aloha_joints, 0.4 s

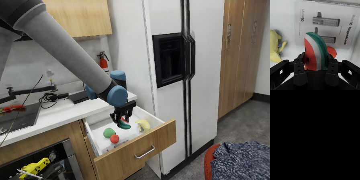R joints -187 -58 115 -146 -82 92, 556 102 -28, 2 14 -99, -99 15 1, 42. Camera 190 -455 378, 63 71 -32, 71 -69 -13
[-3.263, -1.015, 2.003, -2.554, -1.431, 1.602, 0.49]

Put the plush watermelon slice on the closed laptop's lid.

[-3.254, -1.048, 1.998, -2.522, -1.431, 1.611, 0.02]
